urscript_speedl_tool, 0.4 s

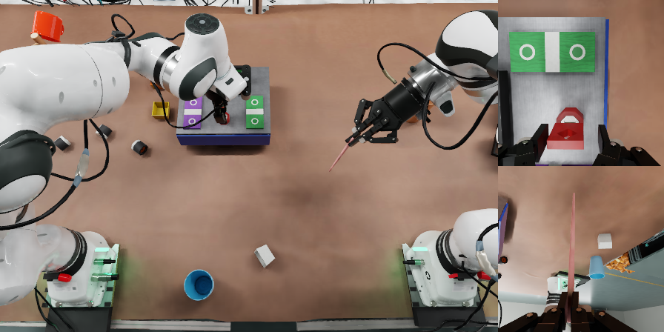R 242 714 336, -67 63 -38, 50 1 -87, 7. L -85 868 505, 5 100 -2, -1 -2 -100, 59. Camera 1033, -1 93 36, 100 1 0

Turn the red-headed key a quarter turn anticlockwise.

speedl(in_tool([0.000, 0.000, 0.000, 0.00, 0.00, 0.00]), a=5) # right
rq_move(255) # right
speedl(in_tool([0.001, -0.001, 0.000, -0.01, -0.02, 0.01]), a=5) # left
rq_move(88) # left
